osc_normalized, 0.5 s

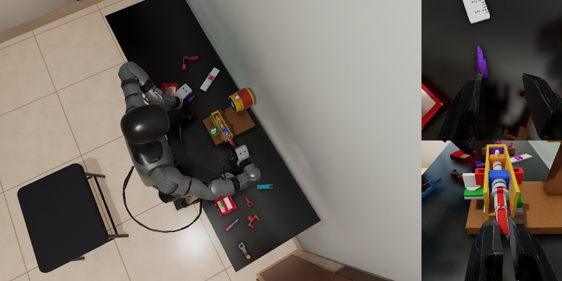R 310 -80 99, -3 95 -31, 100 3 -1, 10. L 229 211 68, 64 14 -76, 24 -97 2, 36. Camera 87 -322 1257, 12 25 -96, 90 -44 0

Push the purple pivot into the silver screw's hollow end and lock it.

[0.000, 0.000, 0.000, 0.000, 0.000, 0.000, 1.00, -0.018, 0.039, -0.036, 0.003, 0.006, 0.144, 0.08]
